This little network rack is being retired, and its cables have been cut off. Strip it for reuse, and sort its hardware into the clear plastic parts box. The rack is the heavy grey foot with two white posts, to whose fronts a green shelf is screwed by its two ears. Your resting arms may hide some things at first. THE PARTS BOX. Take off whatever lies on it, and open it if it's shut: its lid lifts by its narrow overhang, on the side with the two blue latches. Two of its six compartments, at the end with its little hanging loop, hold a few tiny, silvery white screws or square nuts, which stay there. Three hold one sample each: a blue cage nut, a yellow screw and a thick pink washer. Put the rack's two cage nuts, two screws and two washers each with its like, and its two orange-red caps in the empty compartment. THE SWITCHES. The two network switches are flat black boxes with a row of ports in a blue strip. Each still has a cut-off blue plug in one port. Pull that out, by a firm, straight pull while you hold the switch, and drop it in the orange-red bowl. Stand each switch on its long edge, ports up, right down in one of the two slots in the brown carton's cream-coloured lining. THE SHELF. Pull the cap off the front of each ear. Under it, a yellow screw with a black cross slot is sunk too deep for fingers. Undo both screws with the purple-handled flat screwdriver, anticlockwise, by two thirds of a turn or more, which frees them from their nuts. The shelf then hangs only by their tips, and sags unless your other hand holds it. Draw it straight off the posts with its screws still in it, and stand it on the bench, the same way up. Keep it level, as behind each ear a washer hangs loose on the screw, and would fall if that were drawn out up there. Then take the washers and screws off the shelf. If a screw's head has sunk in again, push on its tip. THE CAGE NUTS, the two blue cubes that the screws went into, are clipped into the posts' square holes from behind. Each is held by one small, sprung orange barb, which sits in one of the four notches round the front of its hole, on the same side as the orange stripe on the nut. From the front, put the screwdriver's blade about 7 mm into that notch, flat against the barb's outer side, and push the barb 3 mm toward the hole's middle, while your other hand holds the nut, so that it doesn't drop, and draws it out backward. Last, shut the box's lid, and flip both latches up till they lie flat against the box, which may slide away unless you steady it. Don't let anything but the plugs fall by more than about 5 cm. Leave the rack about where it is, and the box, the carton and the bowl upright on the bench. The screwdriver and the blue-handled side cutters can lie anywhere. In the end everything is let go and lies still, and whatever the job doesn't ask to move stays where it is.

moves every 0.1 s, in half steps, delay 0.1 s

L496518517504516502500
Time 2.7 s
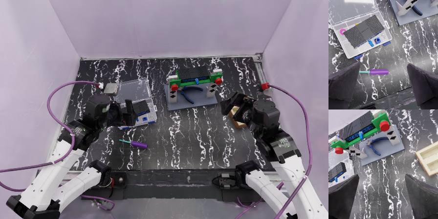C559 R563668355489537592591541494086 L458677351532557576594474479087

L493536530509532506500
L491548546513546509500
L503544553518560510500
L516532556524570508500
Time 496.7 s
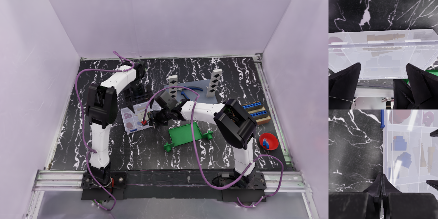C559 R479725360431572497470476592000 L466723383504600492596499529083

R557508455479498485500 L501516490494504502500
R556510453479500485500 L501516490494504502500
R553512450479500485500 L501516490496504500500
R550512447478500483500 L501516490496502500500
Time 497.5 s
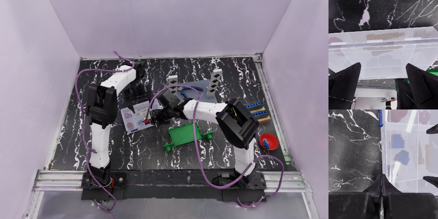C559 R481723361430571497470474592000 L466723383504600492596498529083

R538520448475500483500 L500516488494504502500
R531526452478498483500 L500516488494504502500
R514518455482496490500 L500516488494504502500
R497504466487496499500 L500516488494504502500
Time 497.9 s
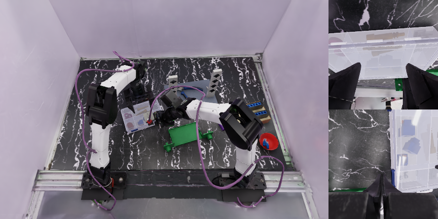C559 R488726359435576495471481594000 L466723383504600492596498529083

R488496477492496503500 L500516488494504502500
R486492485496496505500 L500516488494504502500
R484492489497496507500 L500516488494504502500
R485492491499496506500 L500516488494504502500
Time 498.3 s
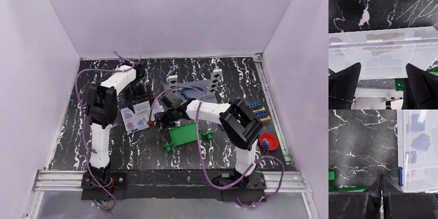C559 R489727357437577492471486595000 L466723383504600492596498529083

R488492496 L500516488494504502500
R491492501 L500516488494504502500
R493494504 L500516488494504502500
R494494506 L500516488494504502500
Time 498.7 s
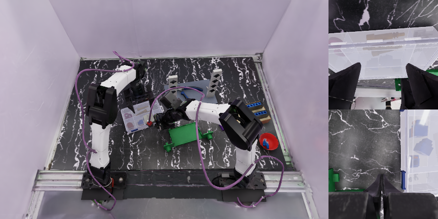C559 R488726355436576490470487594000 L466723383504600492596498529083

R495494508 L500516488494504502500
R495494508 L500516488494504502500
R494494506 L500516488494504502500
R496496505 L500516488494504502500
R496496505 L500516488494504502500
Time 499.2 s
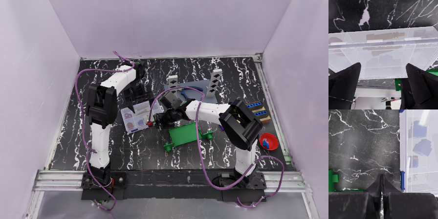C559 R488726355436576490470487594000 L466723383504600492596498529083

R498496504 L500516488494504502500
R498496504 L500516488494504502500
L500516488494504502500
L500516488494504502500
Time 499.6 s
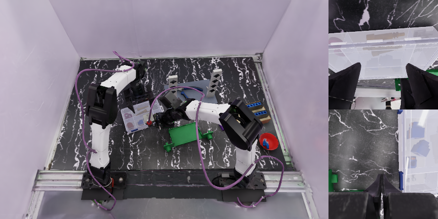C559 R487726356435576491470486594000 L466723383504600492596498529083

L500516488494504502500
L500516488494504502500
L500516488494504502500
L500516488494504502500
L500516488494504502500
L500516488494504502500
L500516488494504502500
R503498508 L500516488494504502500
R503494517 L500516488494504502500
R502492522 L500516488494504502500
R503496524 L500516488494504502500
